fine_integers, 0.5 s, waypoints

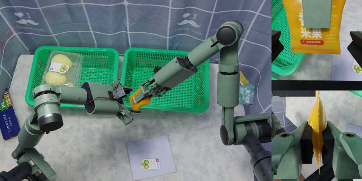R 424 -45 256, -25 66 -71, 24 -66 -71, 8. L 418 -23 234, 24 -67 -70, -94 -34 0, 74. Camera 17 -39 1180, 42 1 -91, 3 -100 0
42449,-4546,25588,-23267,-4141,1858,806,41774,-2332,23422,20890,-14598,8678,7404

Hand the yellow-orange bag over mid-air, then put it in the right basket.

42449,-4546,25588,-23267,-4141,1858,177,39822,3105,27691,20881,-14614,8692,7496
